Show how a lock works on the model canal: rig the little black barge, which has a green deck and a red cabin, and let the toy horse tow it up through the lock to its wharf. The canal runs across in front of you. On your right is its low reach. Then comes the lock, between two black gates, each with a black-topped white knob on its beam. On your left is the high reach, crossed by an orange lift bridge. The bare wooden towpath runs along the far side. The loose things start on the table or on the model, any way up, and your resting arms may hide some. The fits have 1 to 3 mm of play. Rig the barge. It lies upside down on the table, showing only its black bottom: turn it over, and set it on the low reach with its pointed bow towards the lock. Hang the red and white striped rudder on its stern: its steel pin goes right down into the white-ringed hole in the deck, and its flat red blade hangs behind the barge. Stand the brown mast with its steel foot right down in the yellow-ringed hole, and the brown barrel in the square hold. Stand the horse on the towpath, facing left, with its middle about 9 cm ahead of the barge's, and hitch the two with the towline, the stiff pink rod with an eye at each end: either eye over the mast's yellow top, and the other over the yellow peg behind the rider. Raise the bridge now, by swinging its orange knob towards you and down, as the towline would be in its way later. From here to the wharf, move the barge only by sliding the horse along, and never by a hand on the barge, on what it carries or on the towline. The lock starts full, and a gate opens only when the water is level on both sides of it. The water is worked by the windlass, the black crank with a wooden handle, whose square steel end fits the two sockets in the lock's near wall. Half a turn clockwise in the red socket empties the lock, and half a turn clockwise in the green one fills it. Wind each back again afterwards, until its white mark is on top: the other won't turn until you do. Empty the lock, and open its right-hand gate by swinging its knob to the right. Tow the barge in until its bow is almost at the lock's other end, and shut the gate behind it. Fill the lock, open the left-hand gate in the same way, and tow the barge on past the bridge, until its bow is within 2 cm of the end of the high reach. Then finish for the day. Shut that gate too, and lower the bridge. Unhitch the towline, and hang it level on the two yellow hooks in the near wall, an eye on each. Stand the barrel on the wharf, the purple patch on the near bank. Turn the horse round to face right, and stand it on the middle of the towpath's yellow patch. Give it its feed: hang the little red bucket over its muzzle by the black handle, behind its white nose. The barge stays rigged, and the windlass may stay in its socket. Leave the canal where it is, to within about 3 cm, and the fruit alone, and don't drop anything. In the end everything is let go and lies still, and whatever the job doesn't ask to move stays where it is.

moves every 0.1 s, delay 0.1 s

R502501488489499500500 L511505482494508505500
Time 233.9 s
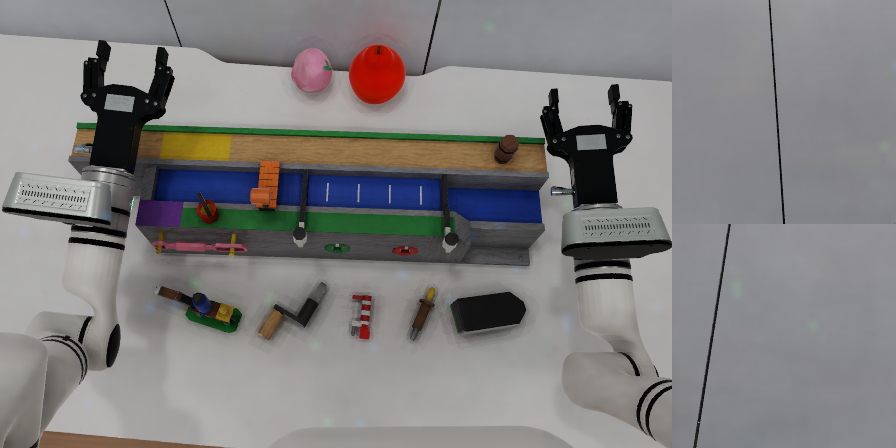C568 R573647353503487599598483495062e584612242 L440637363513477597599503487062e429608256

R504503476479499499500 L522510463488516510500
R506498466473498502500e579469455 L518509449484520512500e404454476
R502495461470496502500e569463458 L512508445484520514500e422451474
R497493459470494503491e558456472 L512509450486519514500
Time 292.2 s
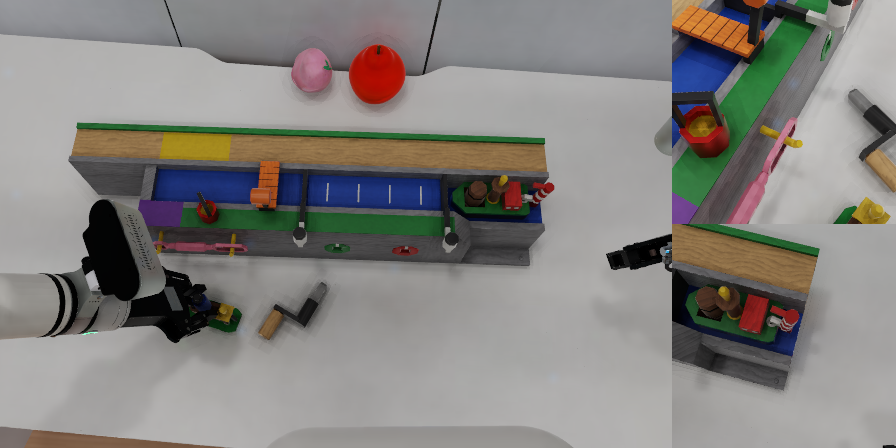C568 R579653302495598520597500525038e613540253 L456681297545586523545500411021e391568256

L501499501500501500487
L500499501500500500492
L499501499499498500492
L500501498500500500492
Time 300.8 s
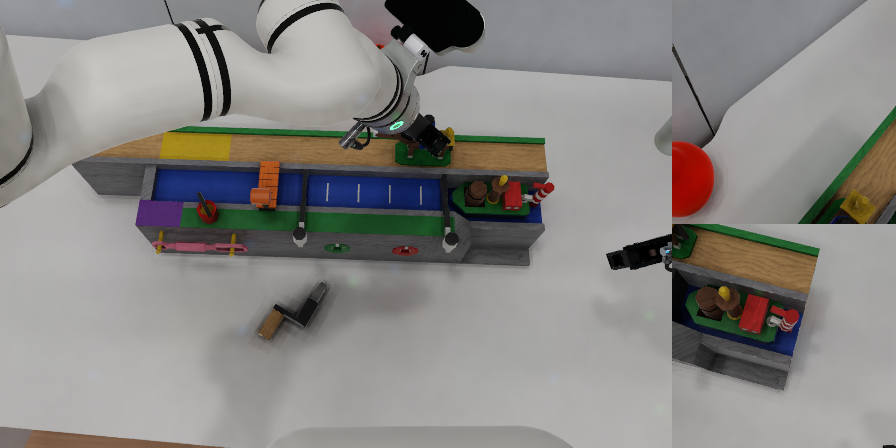C568 R579653302495598520597500525038e613540253 L525649340537588532567499425029e447561290

L473480495504503503500
L458482495508507505500
L445486496510507506500
L441486495510507505500
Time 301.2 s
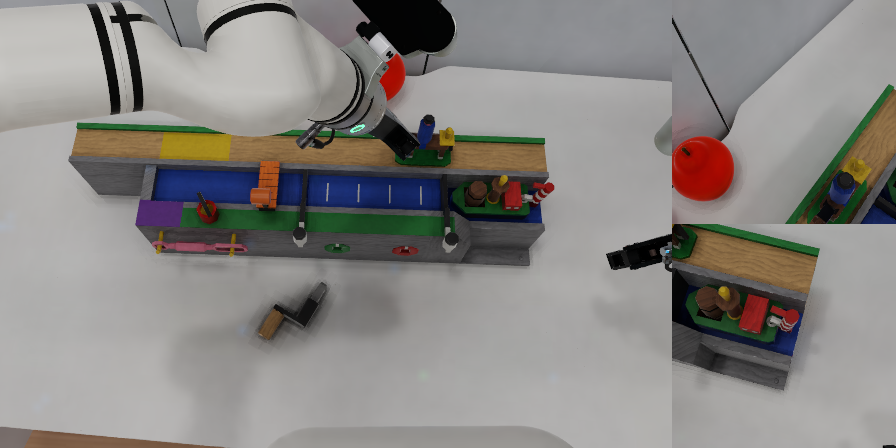C568 R579653302495598520597500525038e613540253 L511642336535586536559510420029e434553289

L440487491510507506500
L438489489510506507500
L439492485509507507496
L439494484509507507500
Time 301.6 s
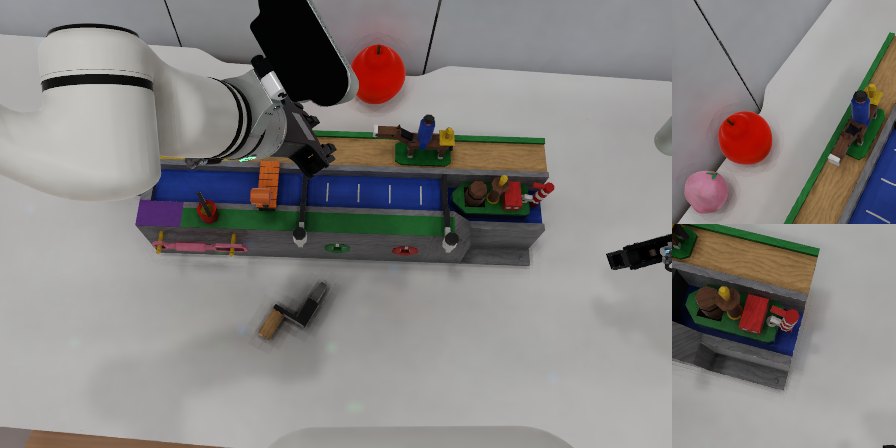C568 R579653302495598520597500525038e613540253 L488638331533584544547526416029e415546280

L439498481509507507495
L439501479509507508500
L440507476509507509495
L442511474510507510500
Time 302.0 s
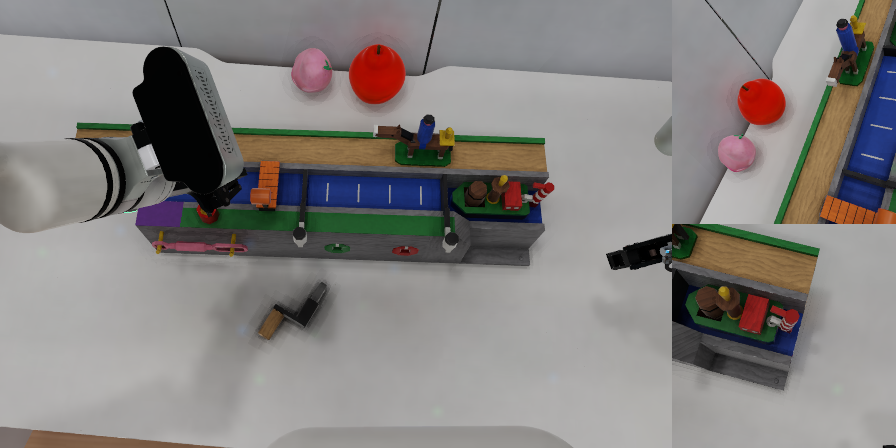C568 R579653302495598520597500525038e613540253 L465638323530580552532543416023e398544265

L447520470510508511495e465523448
L452528468510508511500e468535442
L462542465508506511500
L475548467508507511500
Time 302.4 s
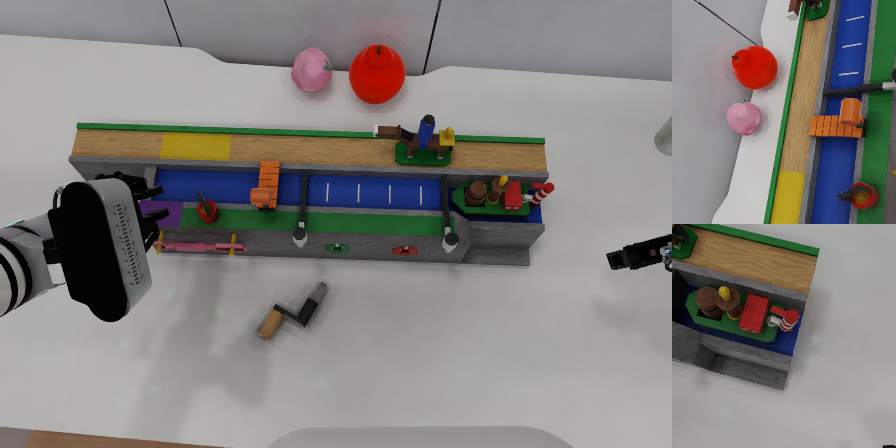C568 R579653302495598520597500525038e613540253 L448645314525573563508564423019e388558241

L490554469505504508500
L500556471504501506500
L508531483e534551446
L506511492498495495500
